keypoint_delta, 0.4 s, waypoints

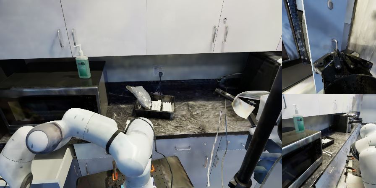R -650 946 505, -6 59 81, 6 81 -58, 9. Camera 818, 0 50 86, 100 0 0

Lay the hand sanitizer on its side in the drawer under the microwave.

R497497493500477515501518487
